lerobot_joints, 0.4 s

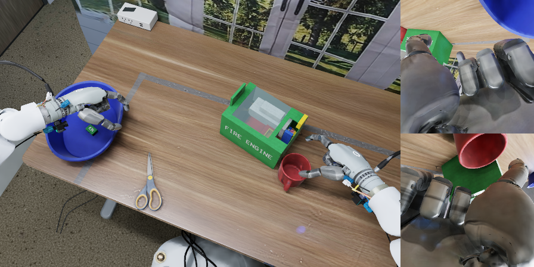R joints -36 -57 -34 -94 0 10 19, 576 -142 128, -2 57 -82, -100 -5 -1, 94, tips -70 -110 232, -70 -223 232, -23 -142 136, -2 -144 133, 17 -151 126. L joints 57 70 10 -66 -16 -45 -28, 498 407 160, 1 -59 -81, 99 14 -9, 51, tips -82 134 221, -84 197 222, -45 148 126, -24 150 123, -4 157 116. Camera 111 14 1034, 43 16 -89, 35 -94 0
{"right_j1.pos": -36.4, "right_j2.pos": -57.3, "right_j3.pos": -33.8, "right_j4.pos": -94.2, "right_j5.pos": -0.3, "right_j6.pos": 9.5, "right_j7.pos": 18.6, "right_grip.pos": 100, "right_thumb_x.pos": -70.2, "right_thumb_y.pos": -109.9, "right_thumb_z.pos": 232.3, "right_index_x.pos": -69.6, "right_index_y.pos": -222.9, "right_index_z.pos": 231.8, "right_middle_x.pos": -23.0, "right_middle_y.pos": -142.2, "right_middle_z.pos": 136.1, "right_ring_x.pos": -2.2, "right_ring_y.pos": -144.1, "right_ring_z.pos": 132.9, "right_little_x.pos": 17.2, "right_little_y.pos": -150.5, "right_little_z.pos": 125.6, "left_j1.pos": 57.3, "left_j2.pos": 70.3, "left_j3.pos": 10.2, "left_j4.pos": -66.0, "left_j5.pos": -15.9, "left_j6.pos": -44.8, "left_j7.pos": -28.0, "left_grip.pos": 54, "left_thumb_x.pos": -82.0, "left_thumb_y.pos": 133.8, "left_thumb_z.pos": 221.0, "left_index_x.pos": -84.2, "left_index_y.pos": 196.8, "left_index_z.pos": 222.2, "left_middle_x.pos": -44.9, "left_middle_y.pos": 147.8, "left_middle_z.pos": 125.6, "left_ring_x.pos": -24.0, "left_ring_y.pos": 150.4, "left_ring_z.pos": 123.2, "left_little_x.pos": -4.5, "left_little_y.pos": 157.1, "left_little_z.pos": 115.9}

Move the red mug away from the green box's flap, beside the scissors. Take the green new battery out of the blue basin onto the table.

{"right_j1.pos": -30.2, "right_j2.pos": -58.0, "right_j3.pos": -38.7, "right_j4.pos": -97.5, "right_j5.pos": -12.0, "right_j6.pos": 9.0, "right_j7.pos": 25.0, "right_grip.pos": 100, "right_thumb_x.pos": -70.2, "right_thumb_y.pos": -109.9, "right_thumb_z.pos": 232.3, "right_index_x.pos": -69.6, "right_index_y.pos": -222.9, "right_index_z.pos": 231.8, "right_middle_x.pos": -23.0, "right_middle_y.pos": -142.2, "right_middle_z.pos": 136.1, "right_ring_x.pos": -2.2, "right_ring_y.pos": -144.1, "right_ring_z.pos": 132.9, "right_little_x.pos": 17.2, "right_little_y.pos": -150.5, "right_little_z.pos": 125.6, "left_j1.pos": 47.0, "left_j2.pos": 68.9, "left_j3.pos": 10.4, "left_j4.pos": -54.9, "left_j5.pos": 2.2, "left_j6.pos": -56.4, "left_j7.pos": -28.5, "left_grip.pos": 44, "left_thumb_x.pos": -80.3, "left_thumb_y.pos": 138.0, "left_thumb_z.pos": 220.4, "left_index_x.pos": -82.0, "left_index_y.pos": 191.5, "left_index_z.pos": 221.8, "left_middle_x.pos": -44.9, "left_middle_y.pos": 147.8, "left_middle_z.pos": 125.6, "left_ring_x.pos": -24.0, "left_ring_y.pos": 150.4, "left_ring_z.pos": 123.2, "left_little_x.pos": -4.5, "left_little_y.pos": 157.1, "left_little_z.pos": 115.9}
